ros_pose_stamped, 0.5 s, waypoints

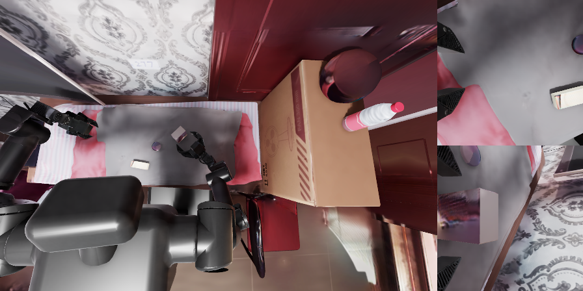R 363 -70 93, 61 66 -43, 73 -68 0, 103. L 362 377 199, -4 -8 -100, -92 40 0, 49. Camera 146 -196 1165, 16 -8 -98, 2 -100 8
right_pose: {position: {x: 0.3630, y: -0.0697, z: 0.0935}, orientation: {x: -0.775, y: -0.338, z: -0.489, w: 0.215}}
right_gripper: {position: 0.1025}
left_pose: {position: {x: 0.3624, y: 0.3775, z: 0.1986}, orientation: {x: 0.549, y: -0.835, z: 0.023, w: 0.040}}
left_gripper: {position: 0.0493}

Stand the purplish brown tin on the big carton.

right_pose: {position: {x: 0.3929, y: -0.0363, z: 0.0796}, orientation: {x: -0.771, y: -0.334, z: -0.498, w: 0.214}}
right_gripper: {position: 0.0575}
left_pose: {position: {x: 0.3623, y: 0.3775, z: 0.1985}, orientation: {x: 0.549, y: -0.835, z: 0.023, w: 0.040}}
left_gripper: {position: 0.0502}
